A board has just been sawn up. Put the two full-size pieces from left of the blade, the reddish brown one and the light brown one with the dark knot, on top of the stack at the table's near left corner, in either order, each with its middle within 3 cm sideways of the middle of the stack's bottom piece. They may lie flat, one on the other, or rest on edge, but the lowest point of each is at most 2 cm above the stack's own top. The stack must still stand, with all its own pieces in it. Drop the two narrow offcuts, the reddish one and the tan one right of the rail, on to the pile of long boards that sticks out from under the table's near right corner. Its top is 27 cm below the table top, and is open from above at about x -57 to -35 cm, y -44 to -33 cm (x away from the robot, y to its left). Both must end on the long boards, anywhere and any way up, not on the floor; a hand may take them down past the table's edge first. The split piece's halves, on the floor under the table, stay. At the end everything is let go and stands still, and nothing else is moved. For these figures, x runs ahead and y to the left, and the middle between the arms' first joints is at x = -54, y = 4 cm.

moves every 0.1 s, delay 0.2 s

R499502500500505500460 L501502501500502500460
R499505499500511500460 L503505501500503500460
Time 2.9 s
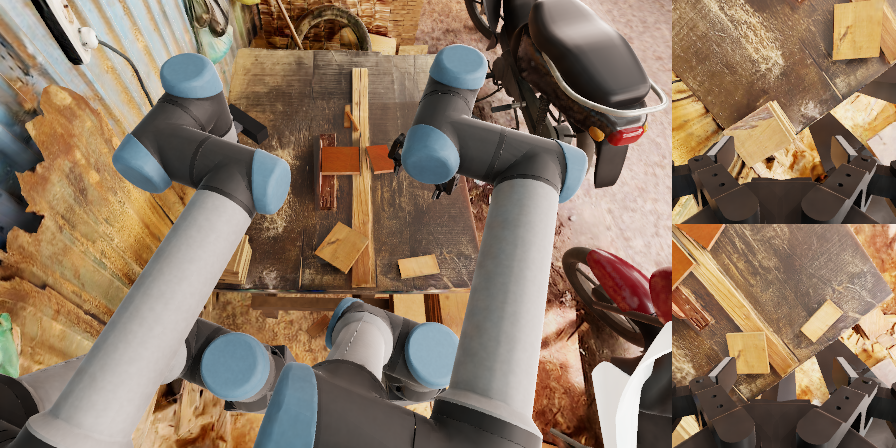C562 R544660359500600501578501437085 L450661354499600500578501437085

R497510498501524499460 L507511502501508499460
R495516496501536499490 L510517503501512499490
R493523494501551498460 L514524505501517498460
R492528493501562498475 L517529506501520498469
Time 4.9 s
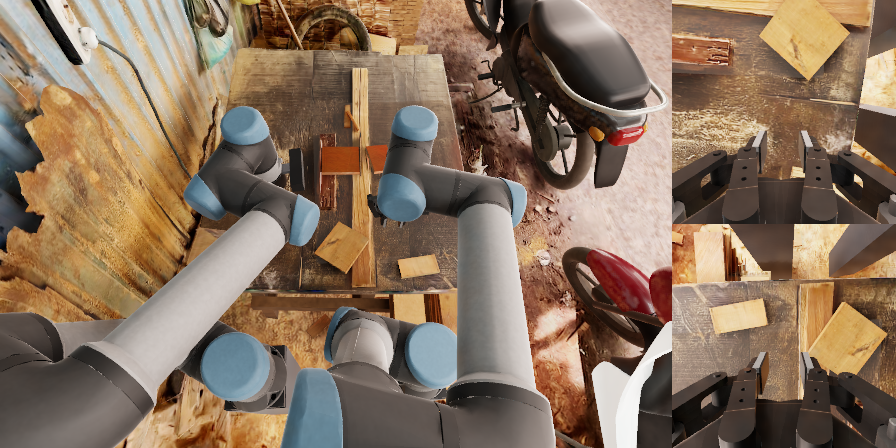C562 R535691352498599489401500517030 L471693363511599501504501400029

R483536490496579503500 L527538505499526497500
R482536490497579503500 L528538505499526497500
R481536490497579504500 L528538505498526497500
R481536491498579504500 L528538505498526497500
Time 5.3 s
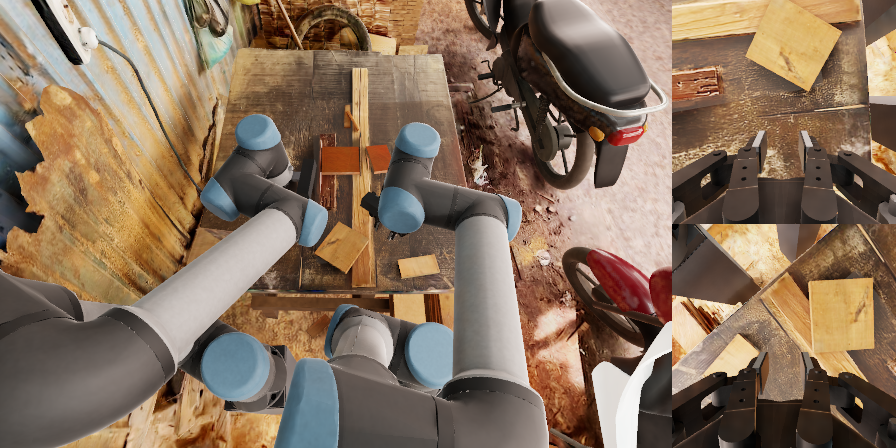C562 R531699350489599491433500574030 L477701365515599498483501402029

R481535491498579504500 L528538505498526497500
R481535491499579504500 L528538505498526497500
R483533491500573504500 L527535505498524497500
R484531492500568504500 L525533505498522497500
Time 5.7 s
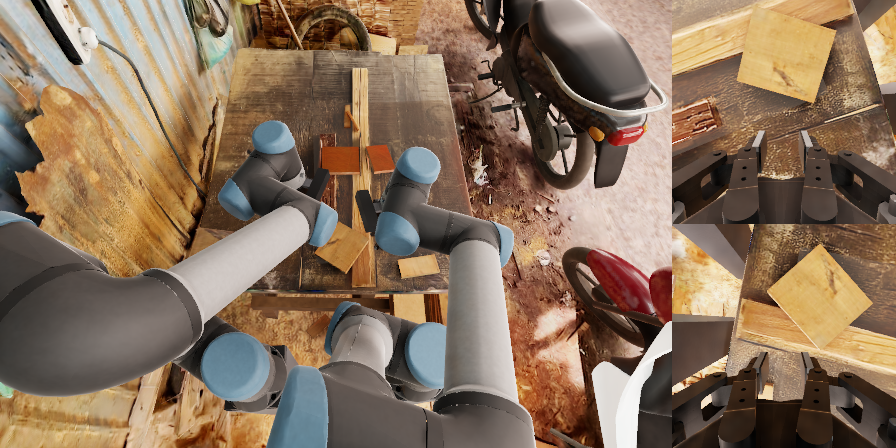C562 R527707349483599499493500600030 L484710366516598494462501408029

R487525493501555503500 L520526504498518498500
R490520494501543503500 L516521503498514498500
R493514495500528502500 L511514502499509499500
R495509496500517501500 L507509501499506500500
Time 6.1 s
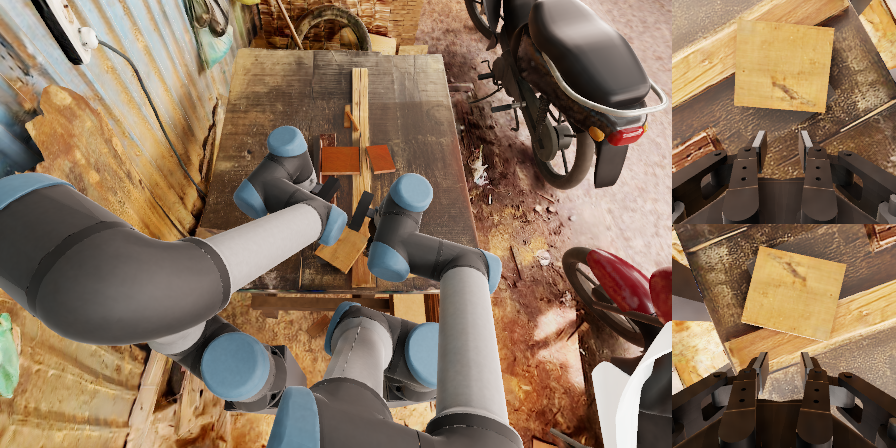C562 R523714347483598510548499588030 L490717368517598489445501416029

R497506497500509501500 L504505500499503500500
R498504497500504501500 L502503499
R498503497 L501502499
R498502497 L501502499
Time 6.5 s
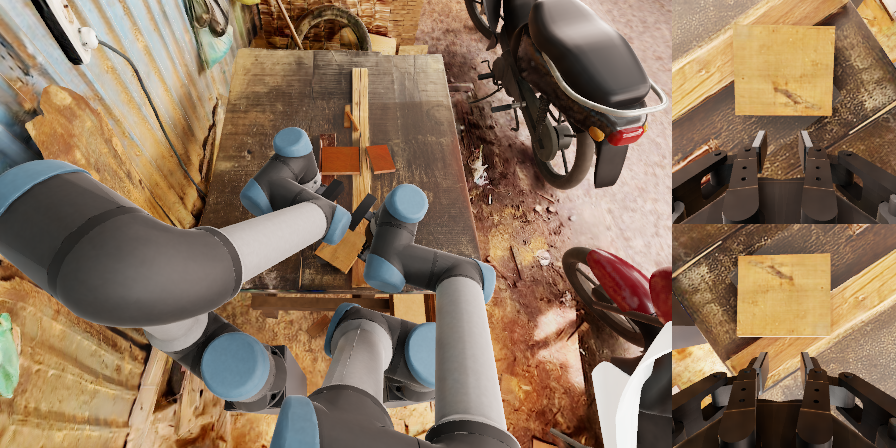C562 R522715347483598512557499582030 L491718368517598488443500418029

R499502498
R499501498
hold
hold
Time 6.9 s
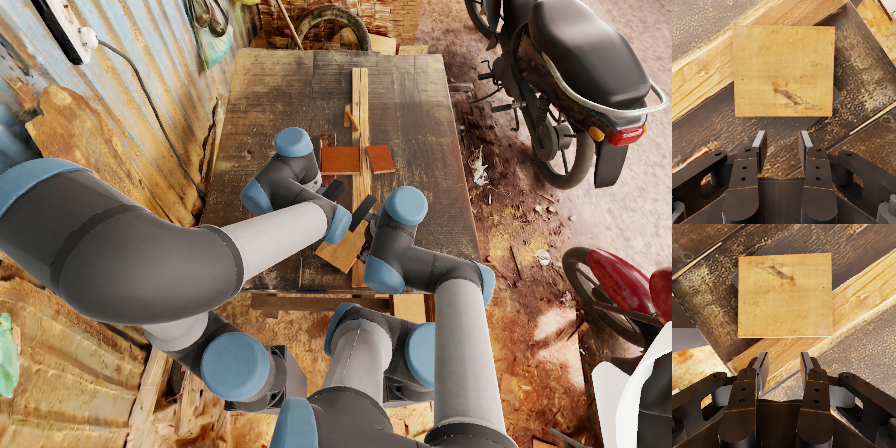C562 R522716346483598513558500582030 L492719368517598488442500418029

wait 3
R500504501 L500504500
R500509501 L500508499
R499518502 L500517499
R498527502 L501526498
R498533502 L501532497
R498537502 L501536497
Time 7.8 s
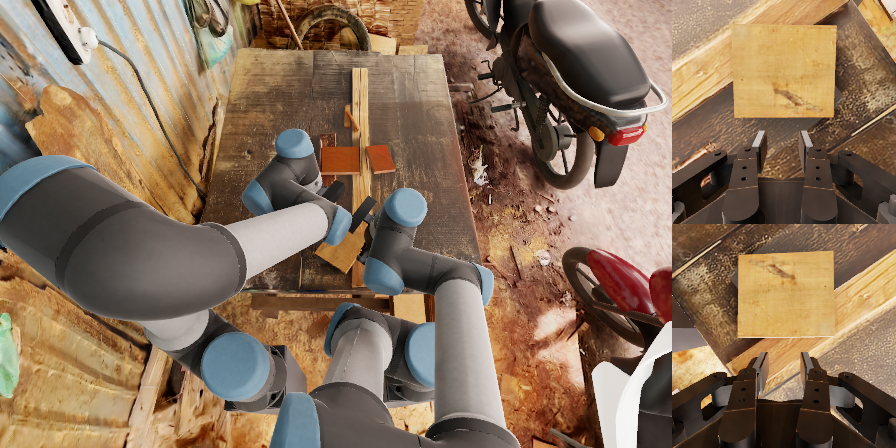C562 R522719347483598513558500582030 L492722368517598488442500418029

R498533501 L500533497
R499529501 L500529497
R499522500 L499522497
R499516500 L499517498
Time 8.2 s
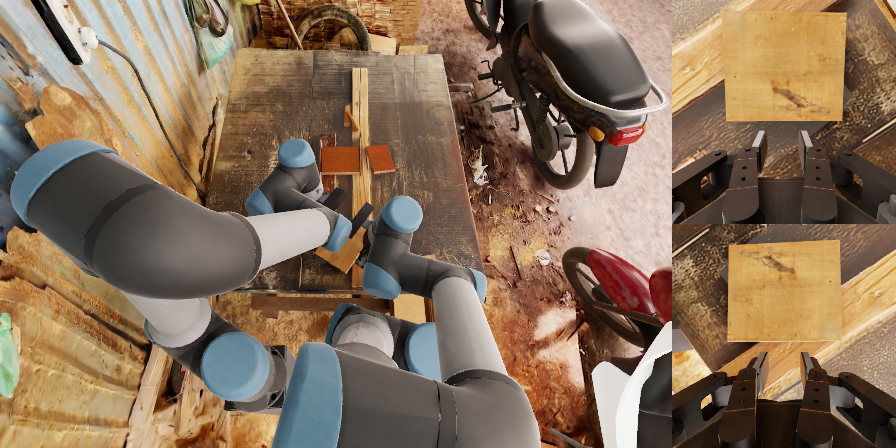C562 R522727347483598513558500582030 L492729368517598488442500418029

R499510499 L499511498
R499506499 L499507498
R500503500 L499504498
R500502500 L499503498
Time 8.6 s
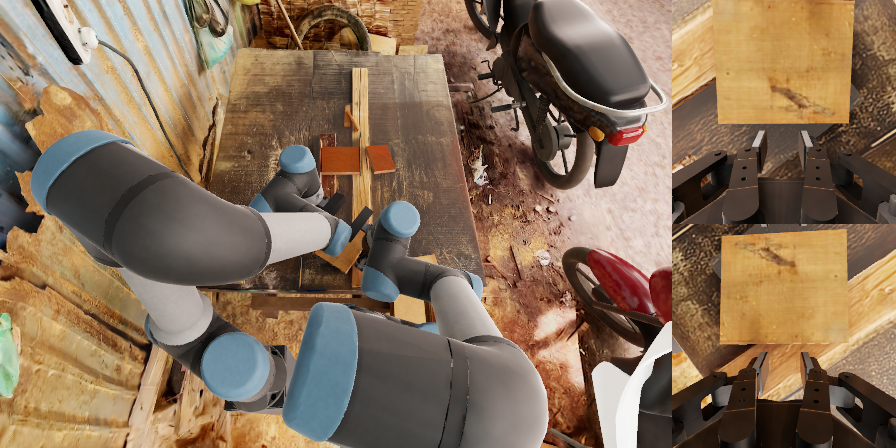C562 R521730347483598513558500582030 L492732368517598488442500418029

L499502498
L499502498
hold
hold
